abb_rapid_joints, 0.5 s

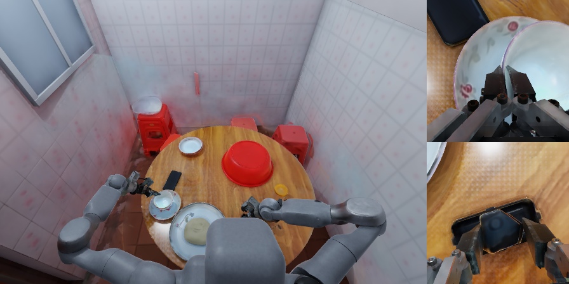R joints -134 -38 77 121 102 -37 18, 386 -110 56, 21 27 -94, 80 -60 0, 44. L joints -35 -21 91 -68 -66 20 56, 515 420 85, 26 -54 -80, -68 -69 24, 5. Camera -75 57 1192, 69 2 -72, 3 -100 0
T_ROB_R: MoveAbsJ [-133.7,-38.3,77.4,121.1,101.9,-36.5,17.9], vmax, fine, tool0;
T_ROB_R: g_MoveTo 43.7;
T_ROB_L: MoveAbsJ [-35.3,-20.7,90.5,-68.5,-66.2,19.8,56.0], vmax, fine, tool0;
T_ROB_L: g_MoveTo 5.1;

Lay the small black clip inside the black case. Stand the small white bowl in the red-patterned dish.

T_ROB_R: MoveAbsJ [-130.3,-41.5,71.9,122.8,107.5,-30.8,22.5], vmax, fine, tool0;
T_ROB_R: g_MoveTo 0.0;
T_ROB_L: MoveAbsJ [-32.8,-22.1,90.9,-66.5,-67.1,17.0,55.7], vmax, fine, tool0;
T_ROB_L: g_MoveTo 0.0;
